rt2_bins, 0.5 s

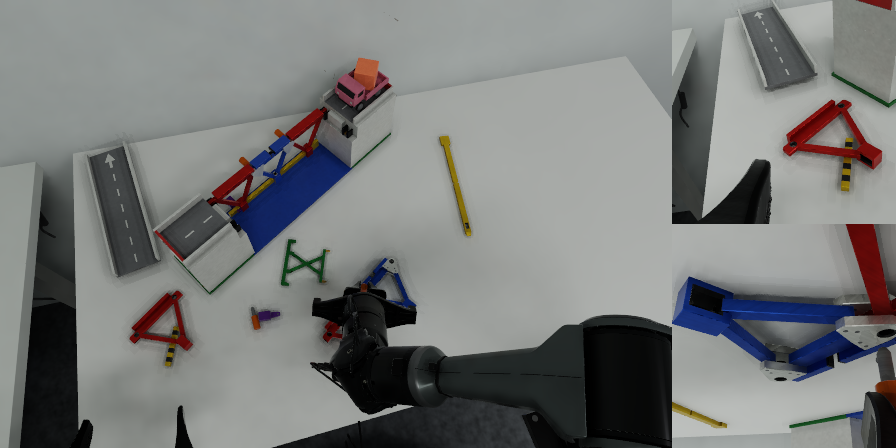R 288 -42 56, 62 -23 -75, 34 94 -1, 10. L 174 285 144, 93 -5 -36, -11 -98 -16, 100. Camera 98 54 740, 41 -11 -90, -26 -97 0

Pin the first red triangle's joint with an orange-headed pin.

0 126 130 127 128 128 130 255 128 128 128 128 128 128 0
